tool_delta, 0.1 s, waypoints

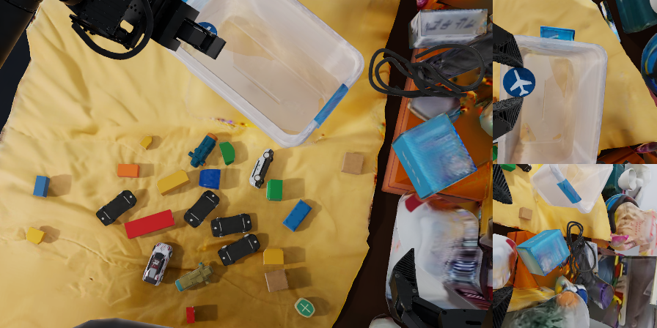R 251 767 43, 5 60 80, 100 -1 -5, 95. L -63 800 329, 29 94 18, 79 -13 -60, 38. Camera 993, 0 98 18, 100 0 0

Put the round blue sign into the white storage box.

L510534533500500501462
